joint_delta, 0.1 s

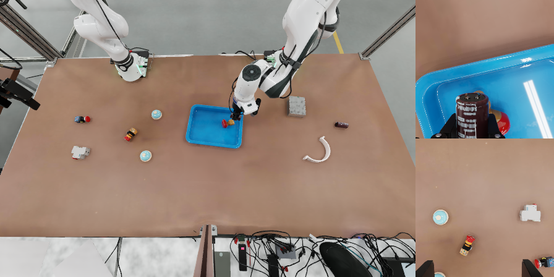R joints 2 -4 -3 -90 -1 94 4, 563 -545 521, 14 -2 -99, -8 -100 0, 88. L joints -21 13 -21 -133 7 146 -116, 392 173 110, 1 -2 -100, 94 -35 1, 32. Camera 816 24 948, -33 -1 -94, 0 100 -1

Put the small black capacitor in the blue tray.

R500500500500500500500501 L414616513657559437386468
